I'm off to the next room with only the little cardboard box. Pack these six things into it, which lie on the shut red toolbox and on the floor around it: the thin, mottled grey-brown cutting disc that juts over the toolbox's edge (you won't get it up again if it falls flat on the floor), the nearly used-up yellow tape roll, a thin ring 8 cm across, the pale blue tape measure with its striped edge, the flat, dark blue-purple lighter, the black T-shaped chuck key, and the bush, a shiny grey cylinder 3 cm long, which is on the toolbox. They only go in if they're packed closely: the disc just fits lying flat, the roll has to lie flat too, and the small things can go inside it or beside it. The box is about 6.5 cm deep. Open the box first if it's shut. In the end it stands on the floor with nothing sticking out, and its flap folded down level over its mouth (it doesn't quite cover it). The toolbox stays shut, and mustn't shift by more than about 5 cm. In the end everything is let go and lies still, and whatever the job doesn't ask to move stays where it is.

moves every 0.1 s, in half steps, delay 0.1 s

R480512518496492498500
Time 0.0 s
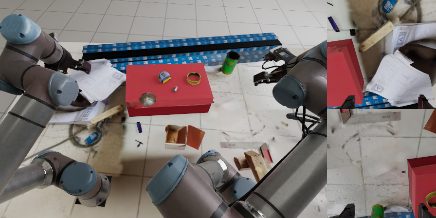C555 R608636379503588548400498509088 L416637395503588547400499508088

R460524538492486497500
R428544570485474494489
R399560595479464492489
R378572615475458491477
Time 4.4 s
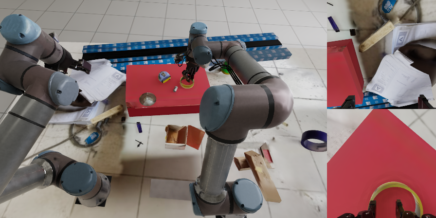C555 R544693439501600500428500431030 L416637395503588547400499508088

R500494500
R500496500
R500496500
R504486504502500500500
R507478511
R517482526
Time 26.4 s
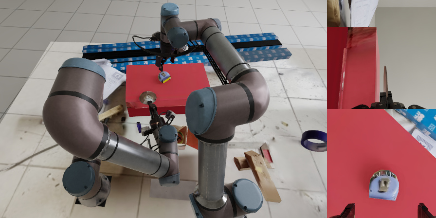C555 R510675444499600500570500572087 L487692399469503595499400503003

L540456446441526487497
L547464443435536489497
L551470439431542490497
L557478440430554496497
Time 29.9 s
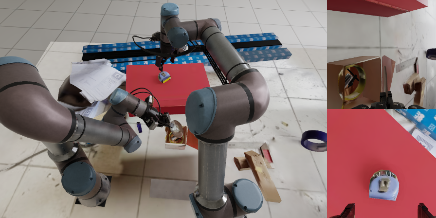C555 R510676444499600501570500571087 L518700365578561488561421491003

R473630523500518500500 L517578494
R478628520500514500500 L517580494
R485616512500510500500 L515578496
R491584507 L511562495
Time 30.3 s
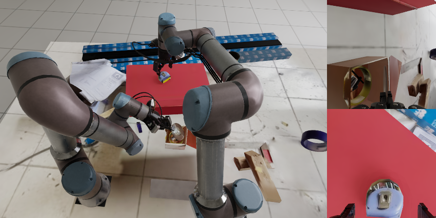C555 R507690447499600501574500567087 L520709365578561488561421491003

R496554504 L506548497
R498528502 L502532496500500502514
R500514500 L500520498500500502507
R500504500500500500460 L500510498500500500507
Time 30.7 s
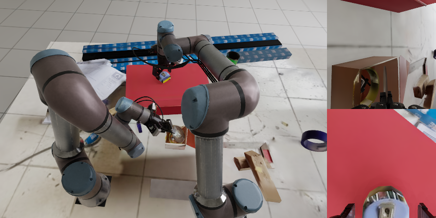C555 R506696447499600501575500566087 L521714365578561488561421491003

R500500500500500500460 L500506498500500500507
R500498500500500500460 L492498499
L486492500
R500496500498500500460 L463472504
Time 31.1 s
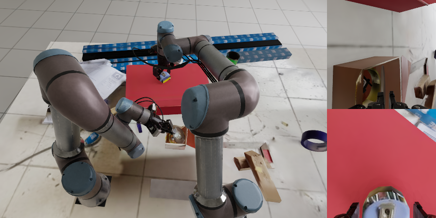C555 R506696447499600501575500566064 L521715365578561488561421491010

R500496500498500500460 L445454508
R503462494500498500460 L422438513498494514500
R504432486500498500460 L403426517499488526500
R518434434500484500490 L380452527496476554512
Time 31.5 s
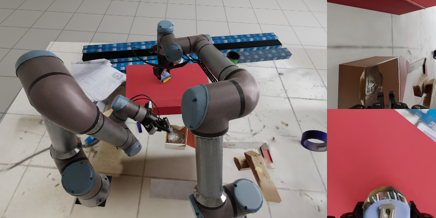C555 R506695447499600500575501566064 L514709366577563489563423492010

R529440383502472500490 L359482535495468576512
R541466334500458500490 L344512541493460594523
R547486300500450500490 L332528544494456606523
R551500282500446500490 L330536543494454610525
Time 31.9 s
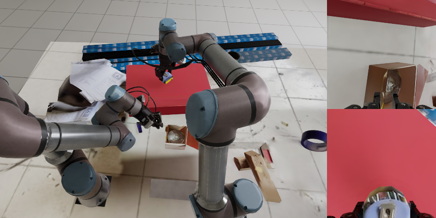C555 R510688433500600500566500575064 L498708371554584496584447504022

R552508272502444500490 L330536543493454612522
R552526270502444500490 L355530536495462594513
R552540272502444500490 L382522529497470576511
R551566280502446500490 L421512519498480550500
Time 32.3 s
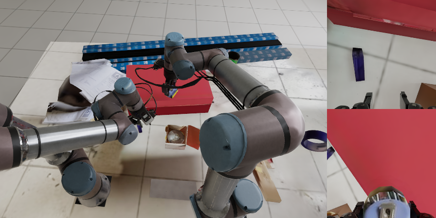C555 R516689406500600500547500588064 L479713376513599500597487522044

R550588288500448500490 L452506513499488530500
R547604298500450500490 L475502507500494516500
R546616306500452500490 L488500503499498508500
R536602339500460500490 L494500501
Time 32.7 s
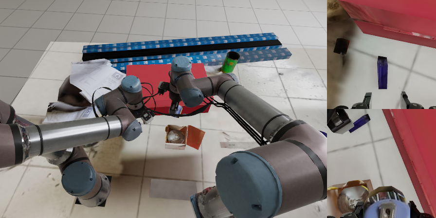C555 R522700381500600500527500596064 L473714377501600500596499527044

R531586369500468500490
R520558414500478500490
R512536447500486500490
R505518472502492500490
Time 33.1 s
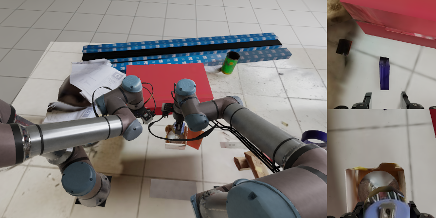C555 R526710366500600500515500599064 L473714377500600500596500527044

R502508486
R501504494
hold
hold
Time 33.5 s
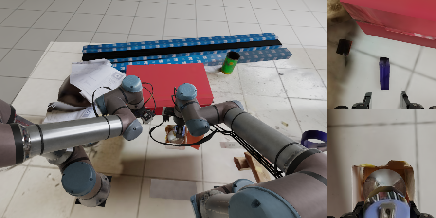C555 R526711364500600500513500599064 L473714377500600500596500526044

hold
hold
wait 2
R500510500 L500528498
R502522500 L498556498
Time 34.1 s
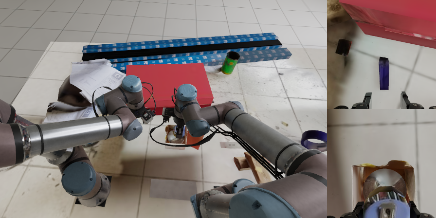C555 R526711364500600501513499599064 L473714377500600500596500526044

R502540500 L498596498
R504556500 L498626498
R506562501 L498624498
R506564499 L498612498
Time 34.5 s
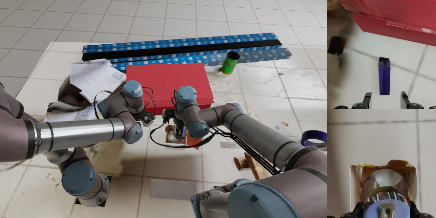C555 R526715364500600501513499599064 L473725377500600500596500527044

R508560499 L498578498
R508554499 L498550498
R508544499 L498526498
R506534499 L500512498
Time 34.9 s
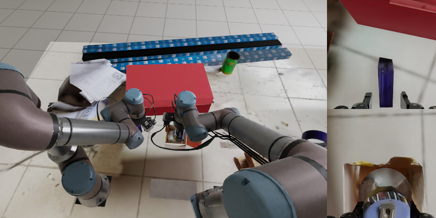C555 R527722364500600501513499599064 L473734377500600500596500527044

R504522498498500500514 L500504498500500500460
R504514500498500500508 L500500500500500500460
R502508500498500500508 L500498500500500500460
R502504500500500500508 L500496500
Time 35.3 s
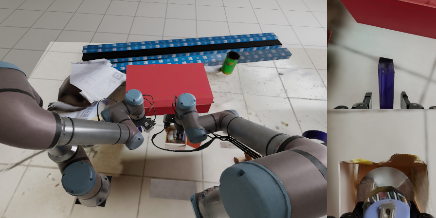C555 R527725364500600500513500599064 L473735377500600500596500527030

R500482500500500500508 L500494500500500500470
R500462500 L500494500500500500480
R504430498498500502500 L502456498500500500480
R508402499497500506500 L506420499498502500480
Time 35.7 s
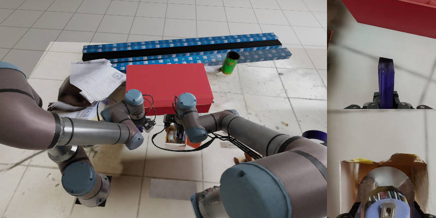C555 R527722364500600500513500599072 L473734377500600500596500527020

R549408495491498525486 L534374488486508500490
R585418491485494547486 L561340477476516499490
R632442489478490570460 L599340461458528497490
R663460486474488590460 L628348450446536498490
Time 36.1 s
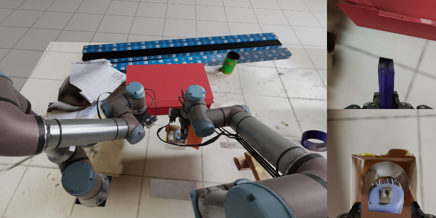C555 R534712364488599495511506599063 L478720375500600493597501523020

R679488484471488599460 L660376435432546496490
R685506485472488606460 L683404428422552495490
R669544487475490598460 L694434423418554495490
R652574489478492588468 L696458423416554495490
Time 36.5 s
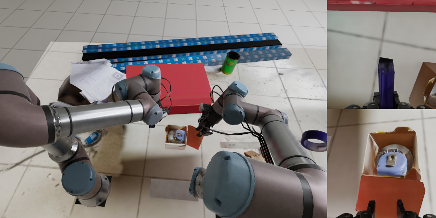C555 R556712362452585479499523597027 L497706368497594465600504502020

R608568492487496563474 L649476442436540497490
R569552494491498541480 L601486461456528497490
R537530496495500524489 L559494478476516499490
R518516498499500512500 L529496489488508499490
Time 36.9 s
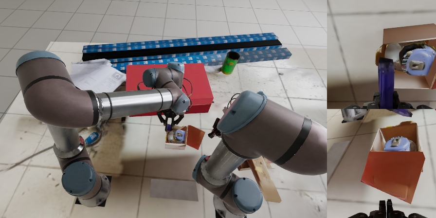C555 R569720361432569474491527596001 L514703361491582443599501485020

R508506499499500506500 L515498494494504499490
R504502500 L506498497
hold
hold
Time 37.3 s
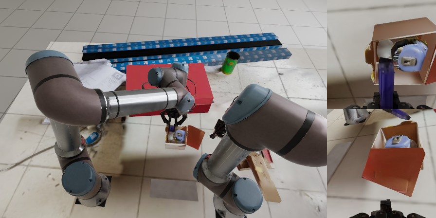C555 R570720361431567474490527596001 L516703360490581442599500484020

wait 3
L496518502
L496534502
L494558501
L492576501
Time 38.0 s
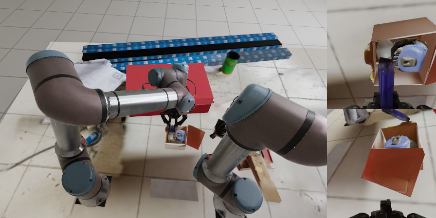C555 R570720361431567474490527596001 L516705360491581442599500484020

L494574501
L494564501
L496546502500500500514
L498528502500500500510
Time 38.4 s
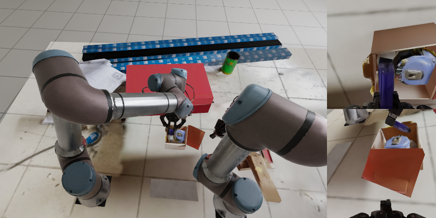C555 R570720361431568474490527596001 L515713360491581442599500484020

L498516500500500500510
L498510500500500500510
L498506500500500500506
L498504500
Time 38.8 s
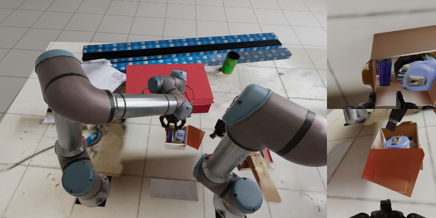C555 R570720361431568474490527596001 L515715360491581442599500484030

hold
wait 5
L500476500
L498450500
L461430504514500498500
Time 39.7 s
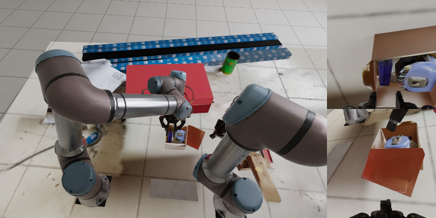C555 R570720361431567474490527596001 L515714360490581442599500484030

L424414510529500495500
L376414514545500493500
L337422516557498490500
L313426519566498489500
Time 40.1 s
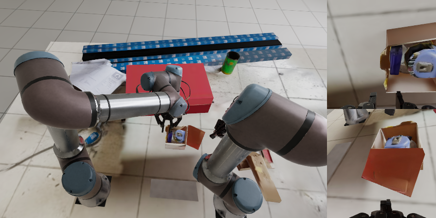C555 R570720361431567474490527596001 L505704361492588452599500484030

L299432520570498488500
L296436521570498488500
L299440520570500488500
L333450517559500491500
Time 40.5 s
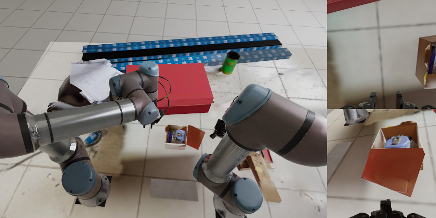C555 R570720361431567474490527596001 L481696364497598479599500484030

L365460515547500493500
L412474510531500495500
L447484506519500496500
L472492503510500499500
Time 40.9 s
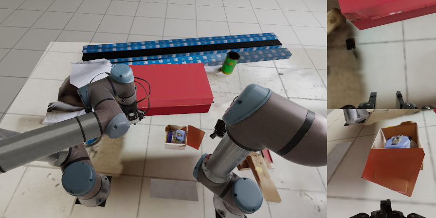C555 R570720361431567474490527596001 L466691366499600498599500484030

L486496500
L494498499
hold
hold
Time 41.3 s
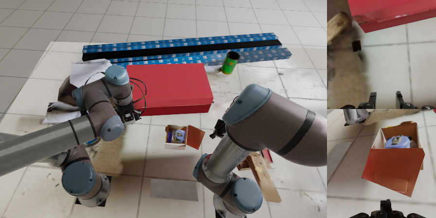C555 R570720361431567474490527596001 L464691366500600500599500484030

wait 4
R487510490502502500500
R476520481506506499500
R455536467510510499500
R441548455514514498500
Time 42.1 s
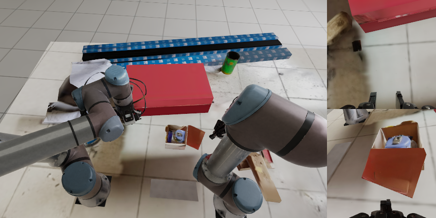C555 R568722359431568475491526596001 L464691366499600500599501484030

R432554456516514498500
R428554462516516498500
R442530475515514494500
R457504485511512489500
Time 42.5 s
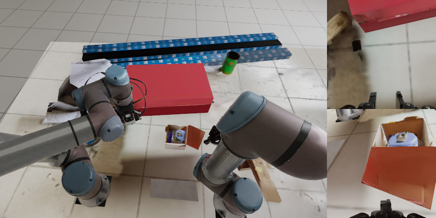C555 R560728354430570484497520598001 L464691365499600500599501484030

R476472495510512479500
R492448501512512469500
R497424508513514457500
R497408510514516447500
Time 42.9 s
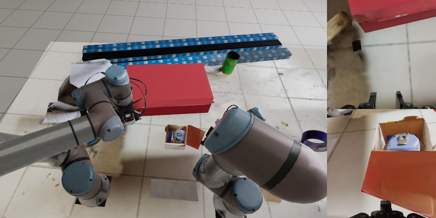C555 R558724354437577491504515599001 L464691366499600500599501484030

R484394514513514439500
R472386519514514431500
R449388524512510427500
R430392528511508423500
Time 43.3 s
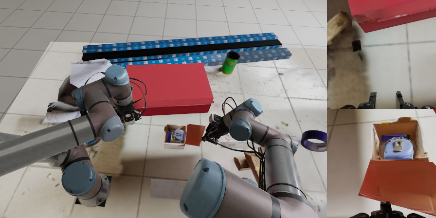C555 R556712356459591497512509599001 L464691366499600500599500484030

R408412532508506424500
R392428534506504426500
R378460533504504444500
R370488532504502460500
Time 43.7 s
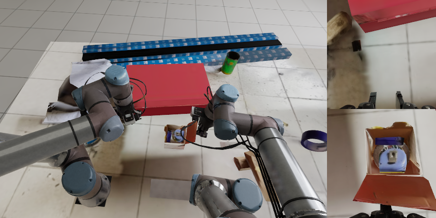C555 R545702359489599499516503599001 L464691366499600500599500484030

R374526528503502476500
R383556523501500488500
R405576518
R428584514
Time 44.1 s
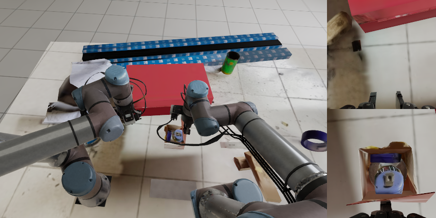C555 R531706362499600500517500599001 L464691366500600500599500484030

R451576509
R470566503
R482548500
R490534501
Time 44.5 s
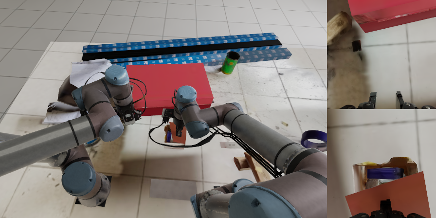C555 R525714363499600500517500599001 L464691366499600500599500484030

R494522499
R498514500
R498508500
R500504500
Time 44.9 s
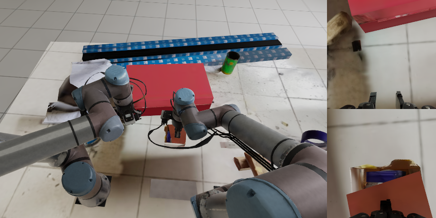C555 R524716363499600500517500599001 L464691366499600500599500484030

R500484500
R500464498
R512426497500500500514
R523392496502500500513
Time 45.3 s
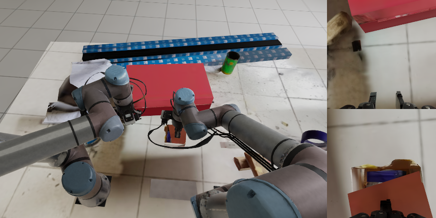C555 R525713363499600500517500599001 L464691366499600500599500484030

R543370493502500500540
R559356491500500500540
R559374491500500500540
R553394490500500500537
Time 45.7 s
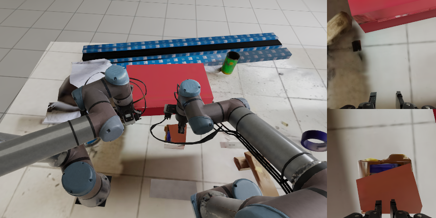C555 R529699362499600500517500599024 L464691366499600500599500484030

R537428492500500500526
R523456495500500500512
R512476497500500500505
R506488499
